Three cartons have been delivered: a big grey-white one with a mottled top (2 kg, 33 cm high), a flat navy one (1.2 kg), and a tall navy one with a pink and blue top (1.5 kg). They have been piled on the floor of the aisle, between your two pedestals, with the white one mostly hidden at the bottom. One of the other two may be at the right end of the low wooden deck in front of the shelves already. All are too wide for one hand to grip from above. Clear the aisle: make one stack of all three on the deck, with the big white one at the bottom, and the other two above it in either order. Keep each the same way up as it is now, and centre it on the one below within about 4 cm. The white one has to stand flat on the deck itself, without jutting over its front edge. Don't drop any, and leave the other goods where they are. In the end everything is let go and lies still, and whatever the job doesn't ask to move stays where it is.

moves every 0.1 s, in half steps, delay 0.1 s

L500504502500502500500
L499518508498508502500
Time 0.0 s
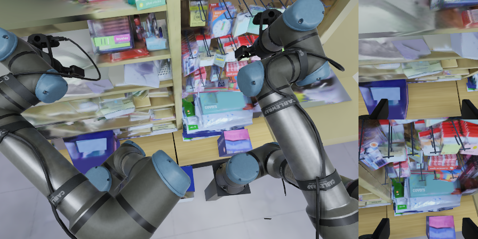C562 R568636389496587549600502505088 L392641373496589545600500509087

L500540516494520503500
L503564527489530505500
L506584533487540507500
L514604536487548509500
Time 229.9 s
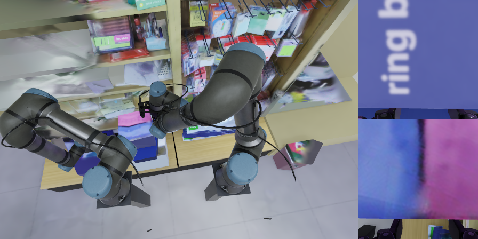C562 R458747375480598495477500597060 L413797366598512517517500401060

R496500502 L500506500
R496502502502500496500 L500506500
L500506500
R498502500 L500504500
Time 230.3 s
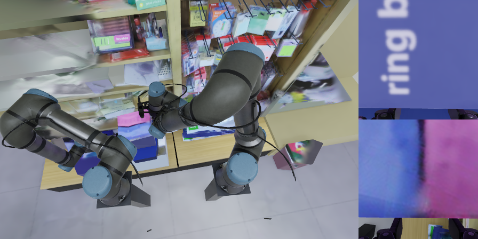C562 R458747375481598496477500597060 L413797366598512517517500401060

R496500500 L500506500
R496500502500502498500 L500504500500500502500
R498500502 L500504500
R498502502 L500502500
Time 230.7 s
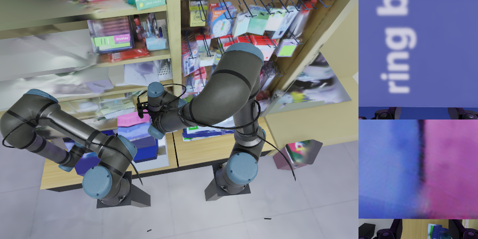C562 R457747375482598496477500597060 L413798366598512517517500401060

hold
hold
hold
hold
R502498500500500498527 L498504500500500500527
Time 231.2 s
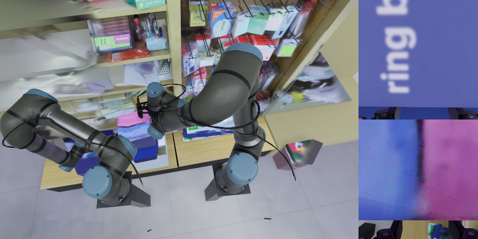C562 R457747375482598496478500597060 L413798366598512517517500401060

R506498501500500498527 L498506500500500500527
R512496501500500500527 L496508498500500500527
R514496502500500502514 L494508497500500500514
R522494502 L484506496
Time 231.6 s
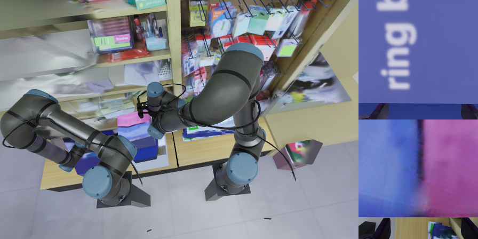C562 R458747376483598496478500598087 L413799366598513517517500401087

R526494505 L478504498
R530492505 L474502495
R532492505 L474500495
R530492503 L476500495
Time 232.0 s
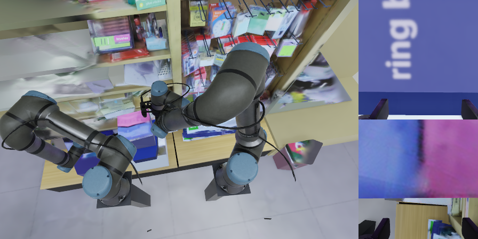C562 R463746377482598496478500598087 L409800365598513517517500401087

R530494505 L474500495
R530494503 L474500495
R532492503 L472498495
R522494502 L482498498
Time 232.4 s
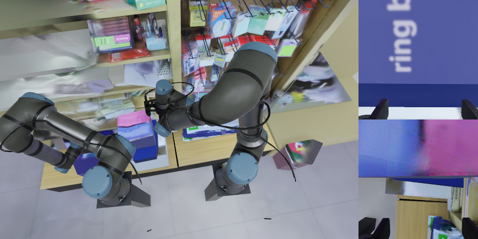C562 R468745377482598496478500598087 L404800364598513517517500401087

R522494504 L482496498
R526496503 L482496498
R534492504 L476494497
R528494503 L480496498
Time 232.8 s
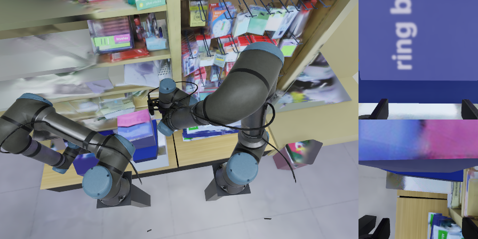C562 R472744378482598496478500598087 L401800364598512517517500401087

R528494505 L480494498
R530494503 L480494496
R534492504 L478492498
R532492503 L480492498
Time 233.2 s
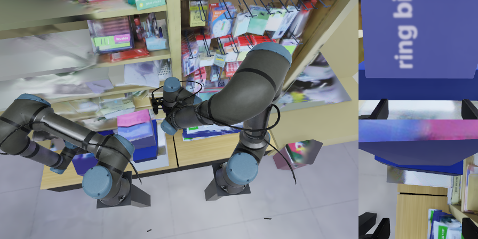C562 R478743379482598496478500598087 L398799363598512517517500401087

R526494505 L484494498
R526494505 L484494496
R530494503 L482494496
R534494504 L478492498
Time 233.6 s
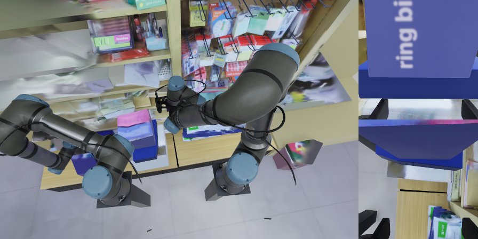C562 R482742380482598496478500598087 L395798363598512517517500401087

R532494503 L480492498
R524494503 L484494498
R522494502 L486494498
R522496502 L486494498
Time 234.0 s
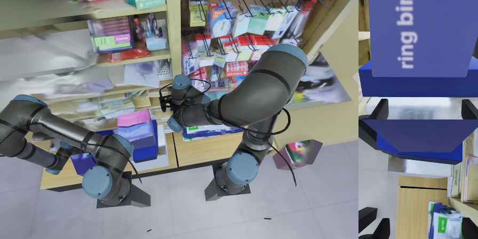C562 R488741381482598496478500598087 L393797362598512517517500401087

R524496503 L484494498
R522496502 L486496498
R518494502 L486496498
R514496502 L490496499
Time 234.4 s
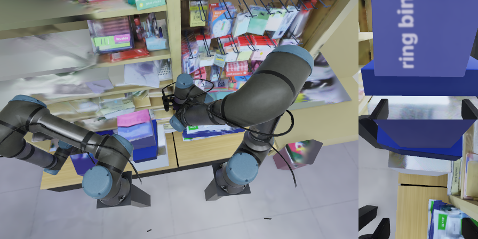C562 R491740381482598496478500598087 L390796362598512517517500401087

R512496501 L490496499
R514498502 L492496499
R514498502 L490496499
R514498500 L492496499
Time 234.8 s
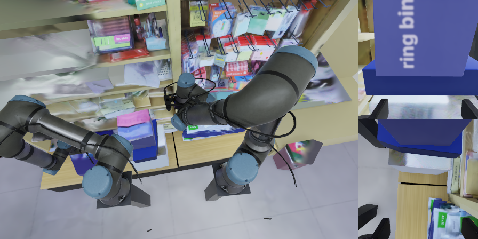C562 R493739382482598496478500598087 L389795362598512517517500401087

R512498499 L492496499
R510498499 L492496499
R508498501 L492498499
R508498501 L492498499
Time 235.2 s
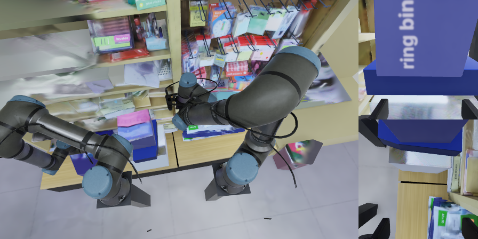C562 R495739382482598496478500598087 L388795362598512517517500401087

R508498501 L494498499
R506498499 L494498499
R506498499 L494498499
R506498499 L494498499
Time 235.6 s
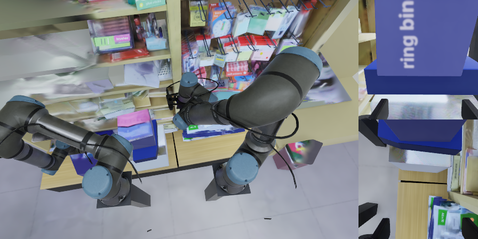C562 R496739382482598496478500598087 L387795361598512517517500401087

R508498501 L494498499
R508498499 L494498499
R508498499 L496498500
R506498499 L496498500
